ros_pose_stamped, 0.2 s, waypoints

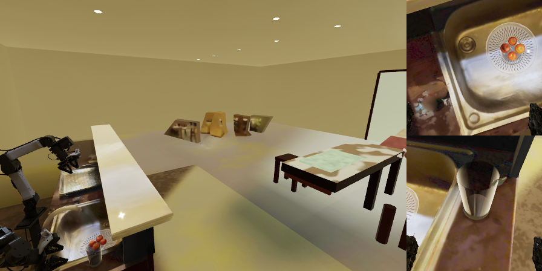R 412 -312 135, 74 45 -51, 51 -86 -1, 94. L 278 270 305, 47 -3 -88, -4 -100 1, 94. Camera 849 -1144 848, 23 94 -24, 97 -24 0
right_pose: {position: {x: 0.4119, y: -0.3125, z: 0.1350}, orientation: {x: -0.838, y: -0.227, z: -0.477, w: 0.137}}
right_gripper: {position: 0.0940}
left_pose: {position: {x: 0.2777, y: 0.2697, z: 0.3054}, orientation: {x: 0.970, y: -0.016, z: 0.244, w: 0.010}}
left_gripper: {position: 0.0940}

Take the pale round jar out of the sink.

right_pose: {position: {x: 0.4389, y: -0.2987, z: 0.1161}, orientation: {x: -0.785, y: -0.262, z: -0.534, w: 0.177}}
